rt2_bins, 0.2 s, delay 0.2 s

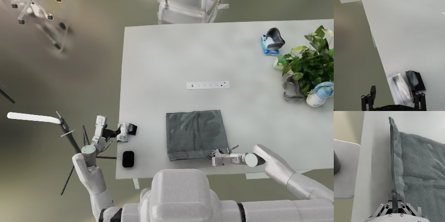R 291 -204 82, 25 63 -74, 94 4 34, 9. L 465 333 122, 78 -22 -59, -27 -96 -1, 70. Camera 3 47 1225, 45 -2 -89, -4 -100 0

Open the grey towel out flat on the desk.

0 126 128 118 127 133 129 255 128 128 128 128 128 128 0
